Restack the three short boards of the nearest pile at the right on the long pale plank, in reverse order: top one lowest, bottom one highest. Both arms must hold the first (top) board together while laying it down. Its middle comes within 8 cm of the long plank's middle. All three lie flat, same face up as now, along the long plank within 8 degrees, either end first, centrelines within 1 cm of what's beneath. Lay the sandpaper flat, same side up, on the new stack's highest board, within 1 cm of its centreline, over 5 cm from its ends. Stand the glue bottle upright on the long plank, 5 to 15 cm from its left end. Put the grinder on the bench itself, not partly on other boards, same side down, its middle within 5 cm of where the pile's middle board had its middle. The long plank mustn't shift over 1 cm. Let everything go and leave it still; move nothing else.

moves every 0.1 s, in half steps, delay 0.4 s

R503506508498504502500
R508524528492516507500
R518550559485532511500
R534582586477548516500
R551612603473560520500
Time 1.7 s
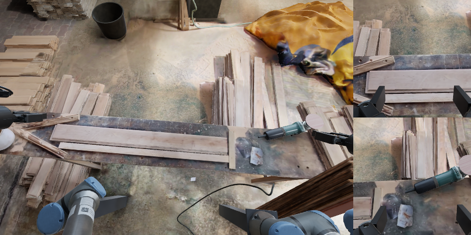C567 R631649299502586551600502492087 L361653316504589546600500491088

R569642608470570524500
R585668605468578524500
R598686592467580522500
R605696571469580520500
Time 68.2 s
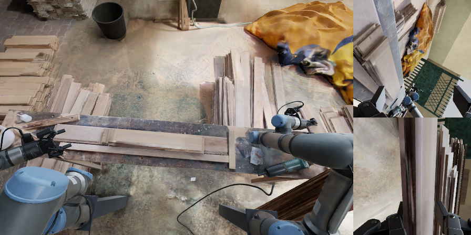C567 R711750345591540507540409508042 L369702308577537552503416555087

R494502500502500500473
R492504503500500500484
R494504500500500500484
R496502502500500500484
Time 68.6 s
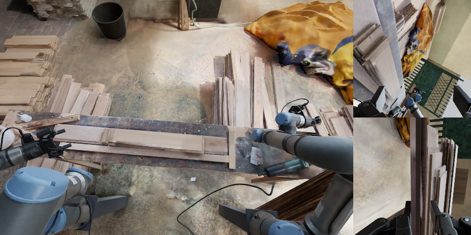C567 R713744345591540507540409507021 L369702308577537552503416555087

R500498502
hold
R500484502
R500470502
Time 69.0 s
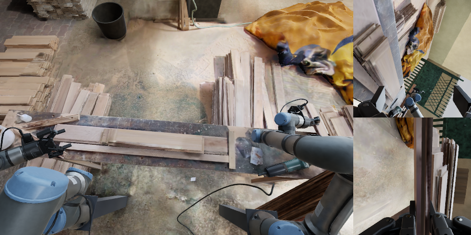C567 R712745345591540507540409507016 L369702308577537552503416555087

R502442504497500492490
R504426506493500482490
R509414513490490473490
R511412519492482470490
R514414529494470474490
R515420539495464478490
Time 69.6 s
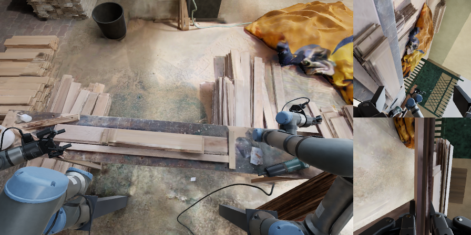C567 R712739345592538507538408508016 L369702308577537552503416555087

R516428553497458488490
R516436559498458494490
R511446551500464500490
R509450543500468500490
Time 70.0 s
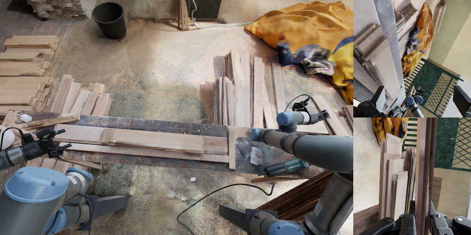C567 R715721350595521521518403517016 L369702308577537552503416555087

R504468524500482500490
R503484510500492500490
R500492500
R500494500
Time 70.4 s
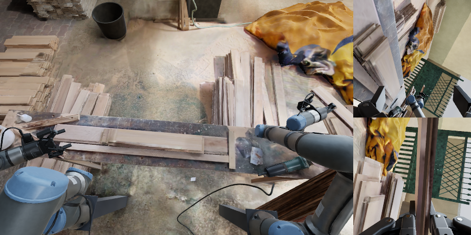C567 R717713359589520541512403521016 L369702308577537552503416555087

R500494500
R500494500
R500496500
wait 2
R494500506
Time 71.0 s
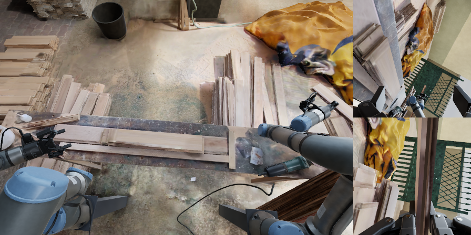C567 R717710361587520546511403522016 L369702308577537552503416555087

R477504522500498502490
R451510545500494504490
R418520570499490508490
R390526588497488510490
R359530602497486510490
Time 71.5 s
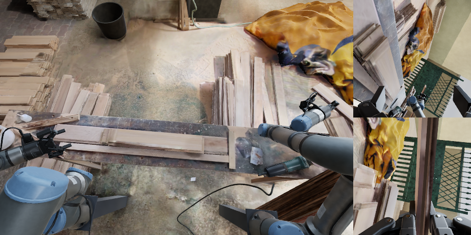C567 R717710361587520546511403522016 L369702308577537552503416555087

R329532612497486510490
R299536614495484510490
R271538612495482512490
R244538601495480510490
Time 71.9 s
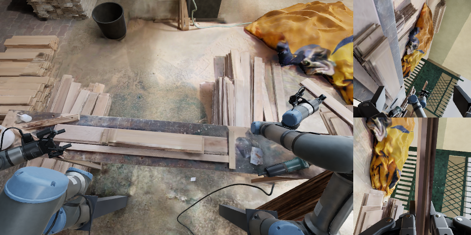C567 R701713374583524551514404523016 L369702308577537552503416555087

R219538589495478508490
R200536568492478507490
R302524537496486504490
R293520522496486502490
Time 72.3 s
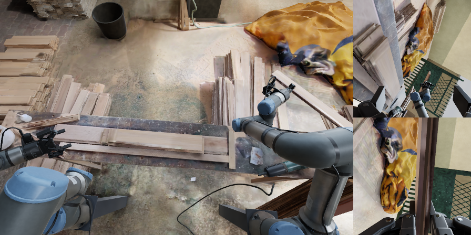C567 R658720397573532560519406528016 L369702308577537552503416555087

R258522508496484500490
R280520507496484502490
R281518487498484500490
R253516465500482498490
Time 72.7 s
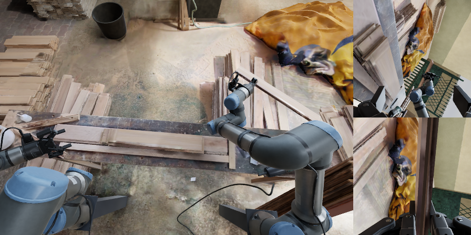C567 R618724406566536566519407533016 L369702308577537552503416555087

R277514469500484498490
R286510450500484498490
R262510426500480498490
R287508432502482498490
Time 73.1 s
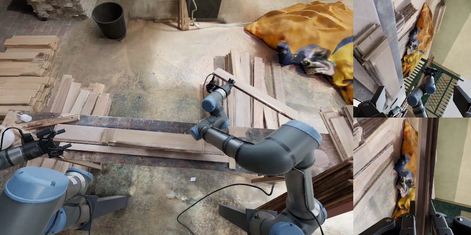C567 R578727405559538571516408536016 L369702308577537552503416555087

R302506417504482496490
R286504394506480496490
R307502403504482498490
R327502395504484498490
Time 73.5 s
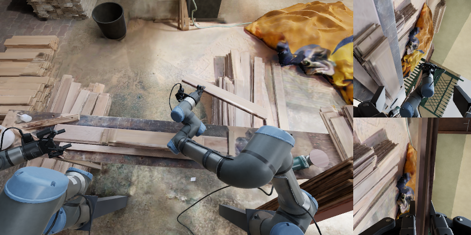C567 R533728395550538578511408538016 L369702308577537552503416555087

R319500374506480496490
R257494320510472497490
R291494320510472495490
R316492322510474497490
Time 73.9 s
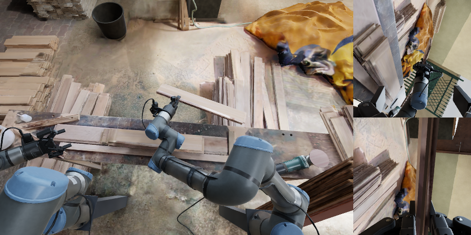C567 R499728379542535584505407536016 L369702308577537552503416555087

R342494332508476497490
R369494346508478499490
R395494365508480499490
R418496387506484500490
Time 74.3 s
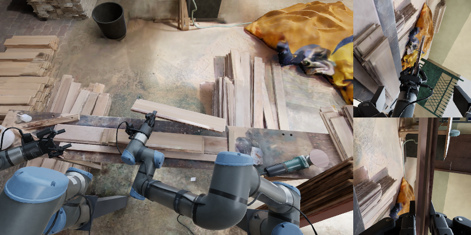C567 R462727349529530591498405532016 L369702308577537552503416555087

R440498416504488500490
R464500448502494498490
R486502477
R496502494
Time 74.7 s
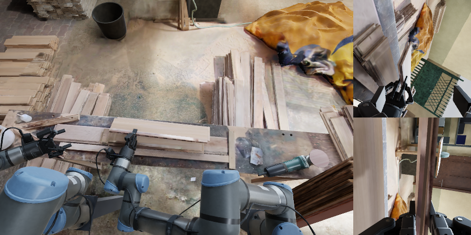C567 R439725322516525595494404527016 L369702308577537552503416555087

R500504500
R500504500
R500504500
R500504500
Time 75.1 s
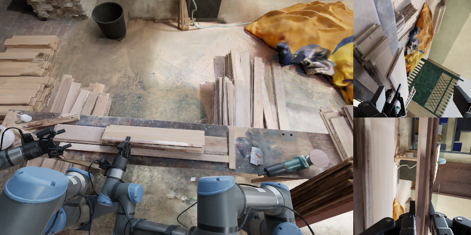C567 R433724313513524596492404525016 L369702308577537552503416555087

hold
hold
hold
hold
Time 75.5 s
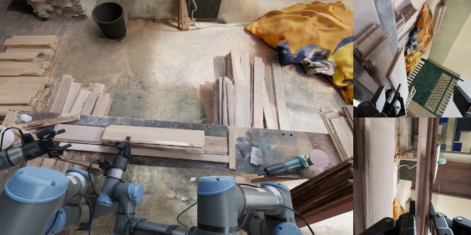C567 R432725313512524596492404525016 L369702308577537552503416555087

hold
R500510500498500502490
R500518500494500502490
R502526502490500503490
R502526504490500503490
R504526504490500503490
R502526504490500503490
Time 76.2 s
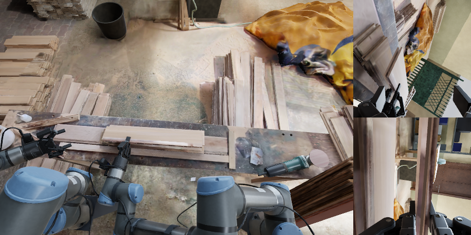C567 R432726313512525596492404526016 L369702308577537552503416555087

R504526504490500503490
R502524504490502503490
R504520502494502502490
R500516502
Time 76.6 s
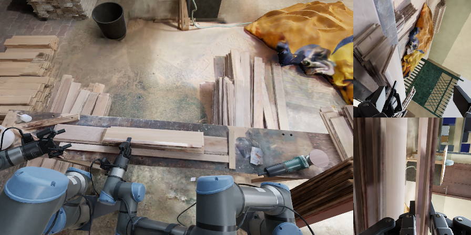C567 R432730313511530595494405531016 L369702308577537552503416555087

R500510502
R500508502
R500502502500500500514
R500500504500500500509
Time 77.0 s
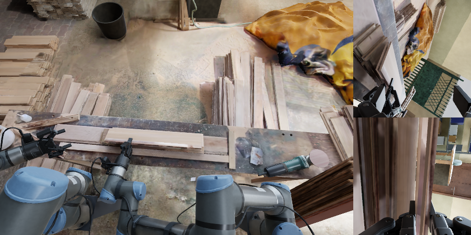C567 R433734313512535593495407536016 L369702308577537552503416555087

R500494506494500502518
R501488508488502507510
R501488508483504509515
R500490506483504509507
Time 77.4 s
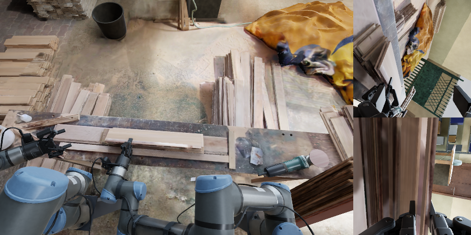C567 R433735314512535593495407536020 L369702308577537552503416555087

R500494506483504509508
R500496506483504509500
R500496496488502507500
R499494484494500504500
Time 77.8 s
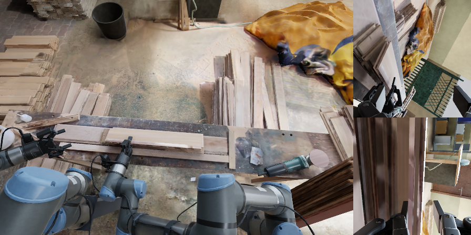C567 R433735315512542590498409542037 L369702308577537552503416555087

R498494476
R496494474
R498496474
R498494472
